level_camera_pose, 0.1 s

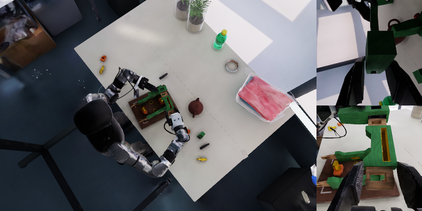R 57 1108 268, -33 27 90, 94 0 34, 44. L -18 1078 367, 87 17 -47, -8 97 22, 26. Camera 1257, -1 97 26, 100 1 0
R514777317467527590594500534044 L496769342587517453492597522026

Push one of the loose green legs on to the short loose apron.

R514777317466527590594499535000 L495770341585518451493597523000
